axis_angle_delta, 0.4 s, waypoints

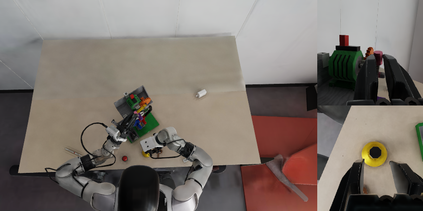R 223 1 59, -23 44 -87, 88 47 0, 32. L 316 64 277, 77 -53 36, -59 -80 7, 10. Camera 26 -43 1092, 38 1 -92, 4 -100 1

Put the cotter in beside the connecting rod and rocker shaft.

right position: 0.0 0.0 0.0; rotation: -0.67 0.74 0.02 0.1; gripper: 3.3
left position: 0.1 -0.1 -0.6; rotation: -0.98 -0.11 -0.16 0.1; gripper: 0.0
